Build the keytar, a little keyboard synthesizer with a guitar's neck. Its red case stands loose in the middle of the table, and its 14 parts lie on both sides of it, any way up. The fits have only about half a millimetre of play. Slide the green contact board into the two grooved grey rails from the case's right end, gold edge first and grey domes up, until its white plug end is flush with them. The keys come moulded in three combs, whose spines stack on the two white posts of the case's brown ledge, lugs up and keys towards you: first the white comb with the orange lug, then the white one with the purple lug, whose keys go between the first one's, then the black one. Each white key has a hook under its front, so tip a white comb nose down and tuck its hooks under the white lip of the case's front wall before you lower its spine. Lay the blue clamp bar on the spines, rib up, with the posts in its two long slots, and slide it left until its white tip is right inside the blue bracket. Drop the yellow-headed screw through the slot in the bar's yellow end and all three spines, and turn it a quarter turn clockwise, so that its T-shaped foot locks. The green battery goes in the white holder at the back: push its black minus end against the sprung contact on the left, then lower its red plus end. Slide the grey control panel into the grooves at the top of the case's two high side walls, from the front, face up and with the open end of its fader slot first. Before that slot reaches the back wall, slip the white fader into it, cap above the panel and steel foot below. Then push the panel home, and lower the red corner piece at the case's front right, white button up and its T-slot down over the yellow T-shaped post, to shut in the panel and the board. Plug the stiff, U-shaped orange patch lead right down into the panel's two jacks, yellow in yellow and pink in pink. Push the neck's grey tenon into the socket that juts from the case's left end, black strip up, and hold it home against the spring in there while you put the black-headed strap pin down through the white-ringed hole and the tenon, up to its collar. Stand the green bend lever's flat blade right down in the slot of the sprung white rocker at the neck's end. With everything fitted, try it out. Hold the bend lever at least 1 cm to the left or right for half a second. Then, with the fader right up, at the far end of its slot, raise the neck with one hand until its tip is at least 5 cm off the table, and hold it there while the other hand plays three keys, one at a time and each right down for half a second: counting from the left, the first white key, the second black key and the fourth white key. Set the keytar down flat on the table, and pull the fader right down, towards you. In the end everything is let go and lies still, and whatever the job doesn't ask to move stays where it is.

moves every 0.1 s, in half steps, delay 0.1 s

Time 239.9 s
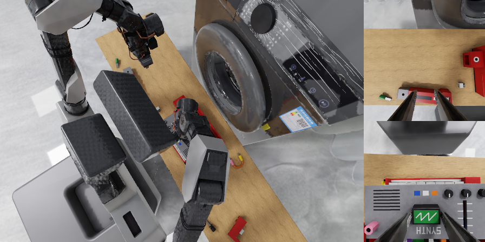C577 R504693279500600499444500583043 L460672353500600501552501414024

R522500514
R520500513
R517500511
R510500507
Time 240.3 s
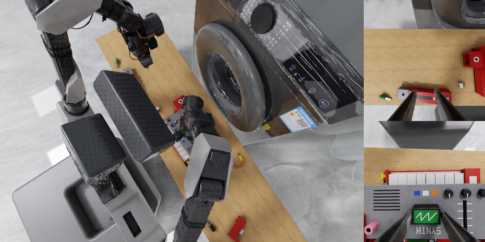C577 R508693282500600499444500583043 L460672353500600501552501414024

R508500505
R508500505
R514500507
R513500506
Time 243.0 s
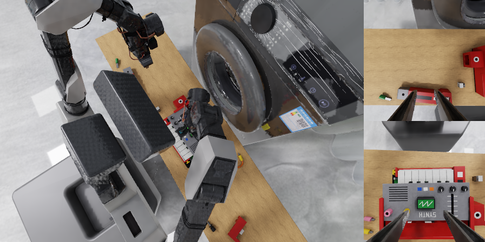C577 R511683284499600500444500583055 L460672353501600500550500413024

L499520476495530478500
L498520475495530478500
L499522476494530480500
L499522476496530481500
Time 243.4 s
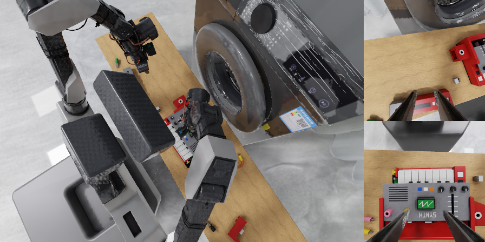C577 R511683284499600500444500583055 L461677347518598494525489404024

L499522476497530479506
L498522475495532478506
L498522475494530480508
L499522476494530480505
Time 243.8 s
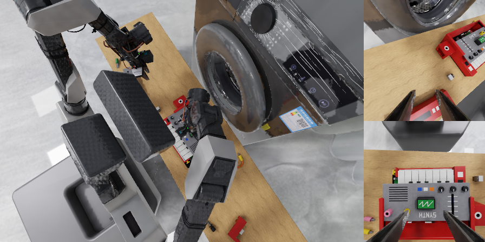C577 R511683284499600500444500583055 L462680343530594487502485401030

L498524475494530480500
L496526476495530482500
L496526476495530482500
L498526475493530481500
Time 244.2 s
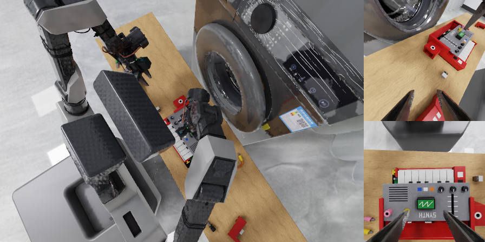C577 R511683284499600500444500583055 L463684338541587474473484405033

L496526473493530481500
L498526475493530481500
L498526475493530481500
L498528475493530481500
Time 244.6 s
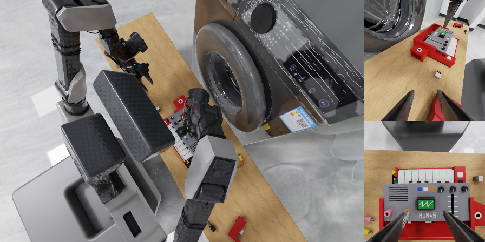C577 R511683284499600500444500583055 L464689332546579461450487415033

L498528475493530481500
L498526475495530482500
L499526476495530482500
L502524475493530481500
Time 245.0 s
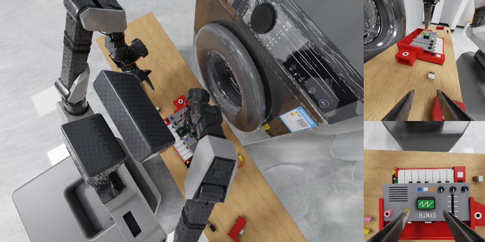C577 R511683284499600500444500583055 L463693327547571448430494429033

L501516484495518490500
L502516487496510495500
L504514486499508494500
L505516484498508496500
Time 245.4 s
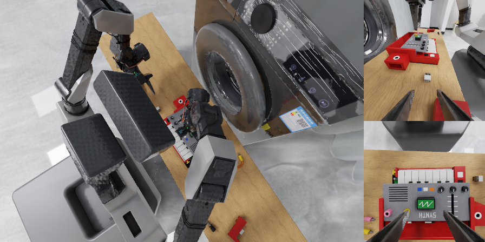C577 R511683284499600500444500583055 L464696325546567442423498436033

L505512484498508496500
L505510484498508496500
L506510487499508494500
L506510487499508494500
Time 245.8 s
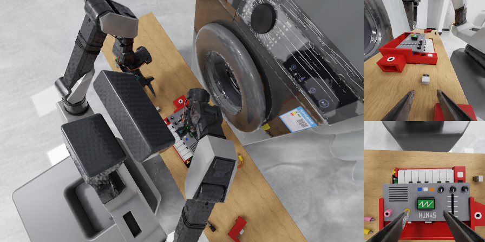C577 R511683284499600500444500583055 L464698323545566440420499439033

L505508489498506496500
L504504493
L504502498
hold
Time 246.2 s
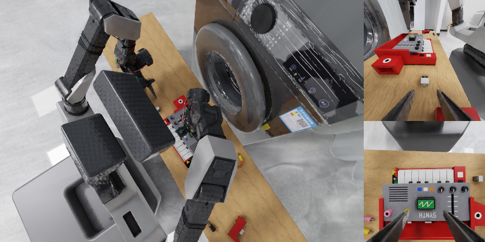C577 R511683284499600500444500583055 L465699321545565438419500442033

hold
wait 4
L505514489
L510524480500502500500
L509528475
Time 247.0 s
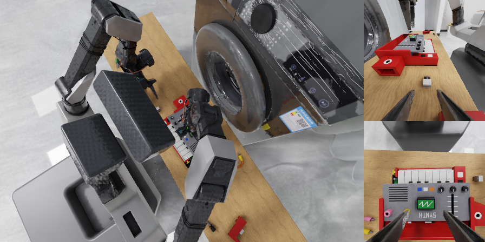C577 R511683284499600500444500583055 L467700320545564438418502442033

L507524478499504502500
L504518483
L501510491
L502508494
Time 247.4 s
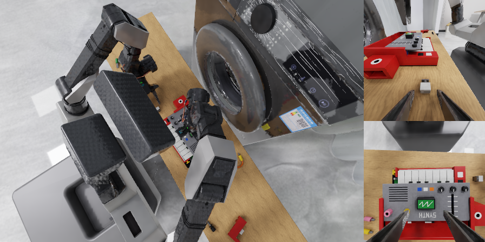C577 R511683284499600500444500583055 L468704317544563436417501444033

L504510493
L504512491
L502510489
L501508491
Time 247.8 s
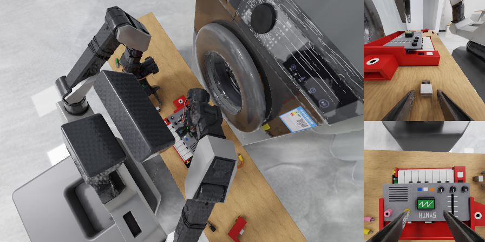C577 R511683284499600500444500583055 L470706315544563436417501444033

L503508492
L501506496
hold
hold
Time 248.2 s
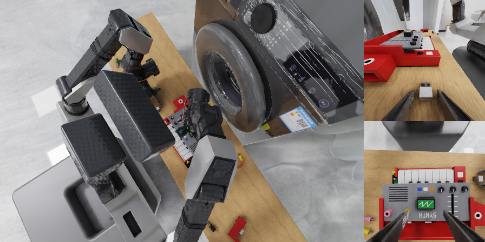C577 R511683284499600500444500583055 L470707314544563436417501444033

hold
hold
L497502501502500501474
L499502502502500501474
L501500503502500501485
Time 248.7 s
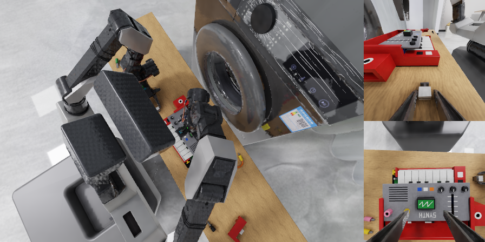C577 R511683284499600500444500583055 L470707314544563436417500444020

L499500502502500501489
L501500503502500501489
L501500503500500500489
hold
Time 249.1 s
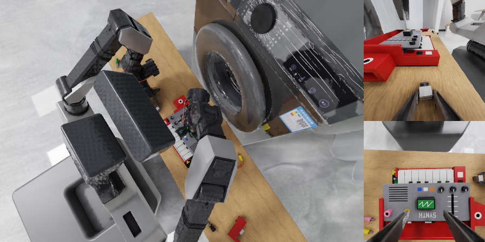C577 R511683284499600500444500583055 L470707314543564436417500444019

hold
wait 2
R506494494500510500500 L501470498
R514486490500518500500 L501440498
R519482489500520500500 L504418501
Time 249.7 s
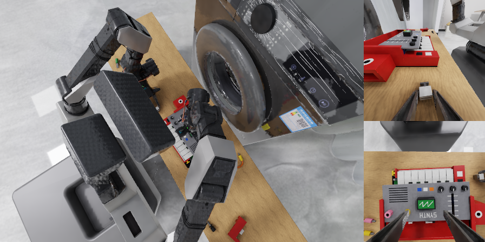C577 R511682283499600500449500586055 L470703314543564436417500444019

R517486492500514500500 L502440501
R520494487499522502500 L511450498512508496490
R529498481499534502500 L516450494521516497490
R537498476497538501500 L534452491527522489490
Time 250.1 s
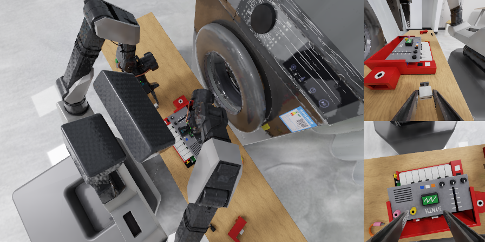C577 R515681280499600499464501593055 L470693314539569440414504448019

R536496478500538500500 L538468494529524488490
R534496477500538500500 L533480490529526493490
R534496477500538500500 L532480488529526493490
R534496477500540500500 L534480489530526491490
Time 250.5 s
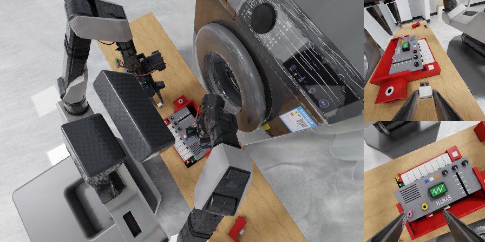C577 R521680276498600498488502599055 L476689314535579449408517463019

R533496476500540500500 L532482488527526491490
R532496473498538499500 L532484488527526491490
R532496473498538499500 L532484488529524493490
R529496474500538500500 L533484486529524493490
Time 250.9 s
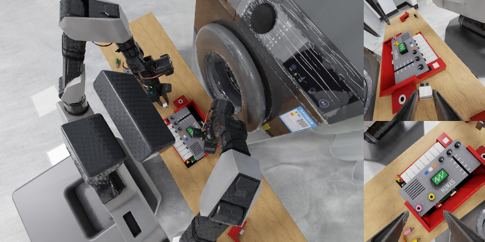C577 R527680272498600497516503599055 L482687313531587462405527485019

R529496474500538500500 L533486486529526493490
R529496474500538500500 L532488488528526494490
R529496474500540500500 L530490486528524494490
R527496470500540500500 L530492486528524494490
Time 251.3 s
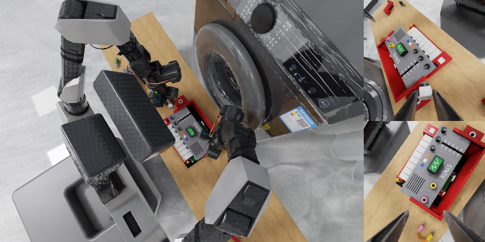C577 R532679267497600497542504591055 L489684312530593478406532507019

R527494470499538497500 L529494485528526494490
R526494471499538497500 L530496486528526494490
R523494472501538498500 L529496485528526497490
R522494469500538500500 L529498485528524497490
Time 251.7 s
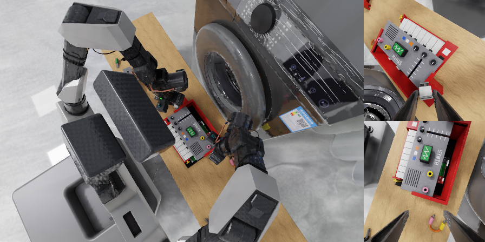C577 R536679261497600498565504575055 L495683312532595494410532530019

R522494469500540500500 L529498485528524494490
R524494470501540498500 L528502487528526494490
R521494468499538497500 L530502486528526494490
R519494467498538499500 L532502488528524494490
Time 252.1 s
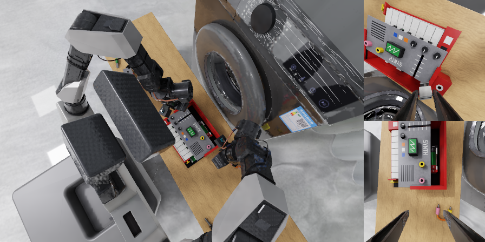C577 R541678255497600498586504551055 L501682311535593511420524554019

R518494469500538500500 L531502485528524494490
R518494469501538498500 L530502486529524495490
R518494469501538498500 L530504486530524494490
R516494468501538498500 L530504486529524493490
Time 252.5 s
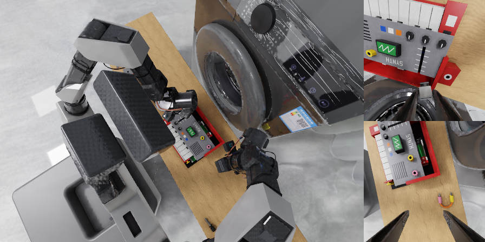C577 R543677249497600498596504529055 L507682310541588524429514569019

R516494468499540497500 L529506485528524494490
R514494468499540497500 L527518489527522496490
R514494468501538498500 L525532488524520496490
R512494467501538498500 L511526490513512499490
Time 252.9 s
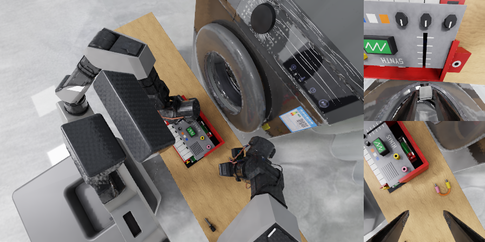C577 R546677243497600498600503498055 L515683309551578535443500582019

R512494467501538498500 L497516493
R509494468501538498500 L498502496
R509494468499540497500
R509492468499538497500
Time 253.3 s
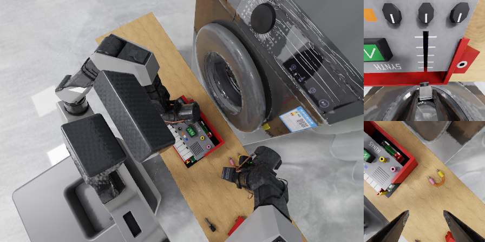C577 R548676236498600499595502470055 L514686308551578536445498583019

R509492468501538498500
R506494468501538498500
R505494467501538498500
R504494469501538498500
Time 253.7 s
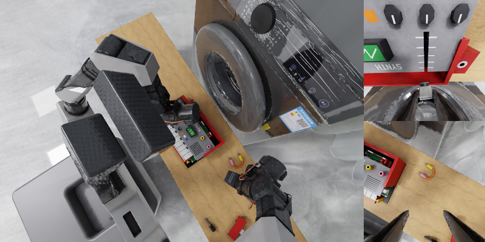C577 R549675231498600499584501446055 L514686308551578536445498583019

R505494467501540498500
R503496481501522498500
R502496482501520498500
R502496482501524498500
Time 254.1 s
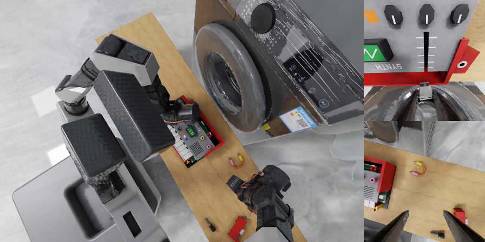C577 R549674226499600500572501431055 L514686308551578536445498583019

R501496479501524498500
R503496488501514498500
R500498488501512498500
R502498487501516498500
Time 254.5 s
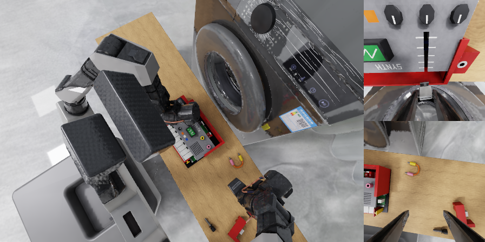C577 R549674223499600500562501421055 L514686308551578536445498583019

R501498484500520500500
R501496484500520500500
R499498490500512500500
R501498496
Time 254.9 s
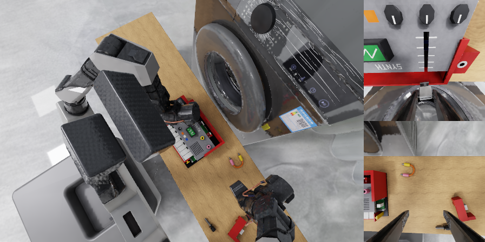C577 R550673221499600500553500415055 L514686308551578536445498583019

hold
hold
L499506502505500503490
L498512503511500509490
L497516501511500512490
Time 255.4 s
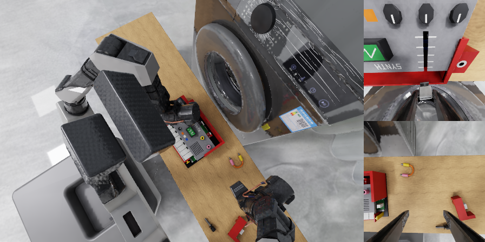C577 R550673221499600500552500415055 L514686308550578537445496583019

L498514499506500509490
L500506500
hold
hold
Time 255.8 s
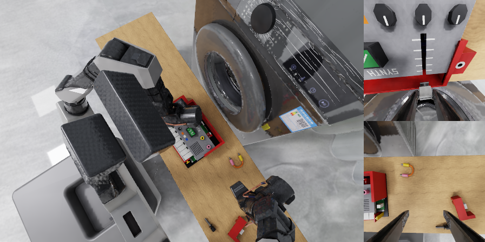C577 R550673221499600500552500414055 L514687308547579540445490583019

hold
hold
hold
hold
hold
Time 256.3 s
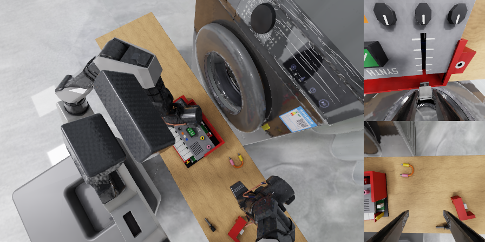C577 R550673221499600500552500414055 L514688308546579540445490583019

hold
L499506502
L499510504
L499514502500502500490
L501512503
L499512502
L499512502503500499490
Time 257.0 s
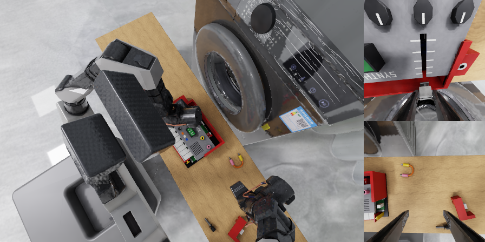C577 R550673221499600500552500414055 L514689308547579540445490583019

L499512502
L497510501
L499506502
L499506502
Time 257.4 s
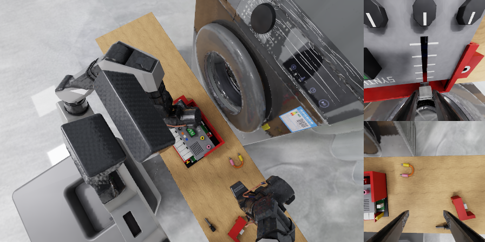C577 R550673221499600500552500414055 L514691308547578541446489583019

L497504498
L493500496
L495498497
hold
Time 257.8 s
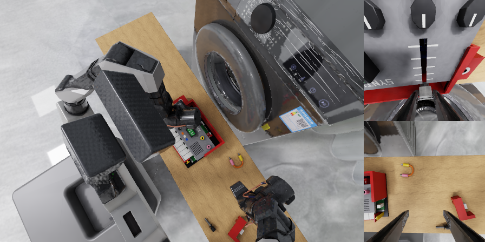C577 R550673221499600500552500414055 L513692308547578541445489583019

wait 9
L501500498
L501500498499500502490
hold
hold
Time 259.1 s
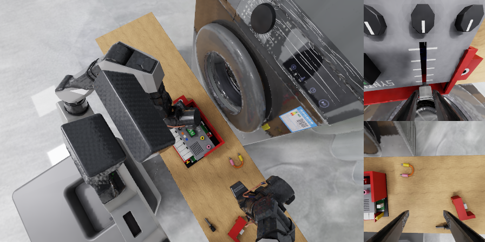C577 R550673221499600500552500414055 L513692308547578541445489583019

hold
hold
hold
hold
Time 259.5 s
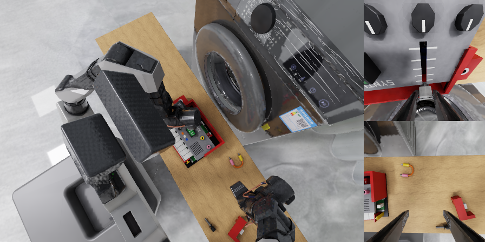C577 R550673221499600500552500414055 L513692308546578541445489583019

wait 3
L498500499
L497500498
L495500497
L495500497
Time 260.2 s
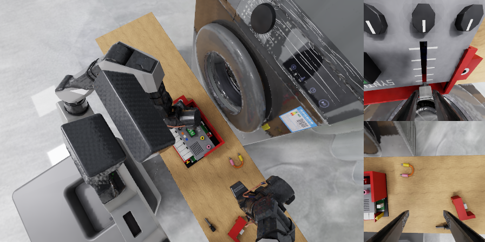C577 R550673221499600500552500414055 L513692308546579541445489583019

L494500494
L494500494
L494498494
L495498497
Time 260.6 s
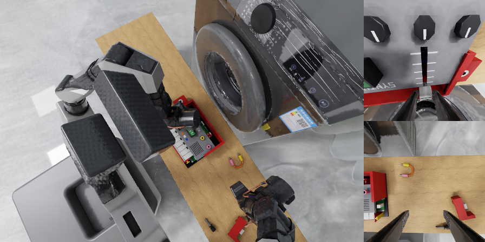C577 R550673221499600500552500414055 L512692307546579541445489583019

L493498496
L493498496
L493498496
L495500497
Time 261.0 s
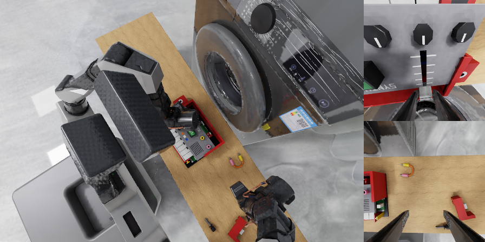C577 R550673221499600500552500414055 L511692306546579541446489583019

hold
hold
hold
hold
hold
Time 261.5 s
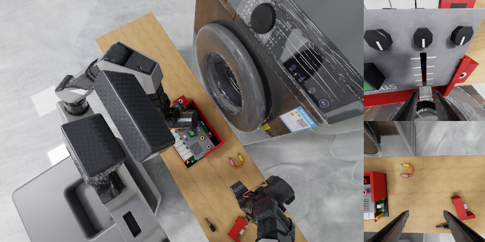C577 R550673221499600500552500414055 L511692306546579541446489583019

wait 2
L498500499
L495498497
L493500496
L495500497
hold
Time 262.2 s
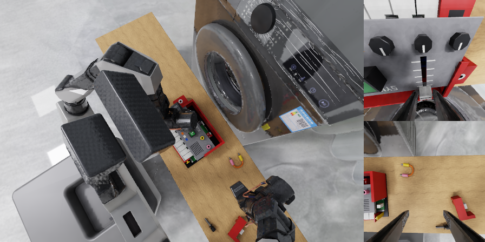C577 R550673221499600500552500414055 L510692305546579541446489583019

hold
hold
hold
L500500500500500500514
L500500500500500500509
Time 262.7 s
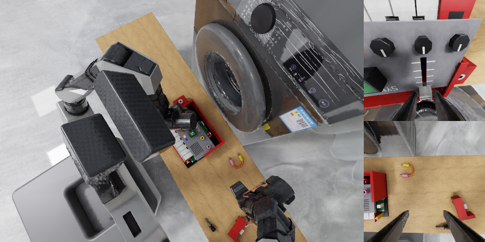C577 R550673221499600500552500414055 L510692305546579541446489583021

L500500500500500500506
hold
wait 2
L499496497
L496492495
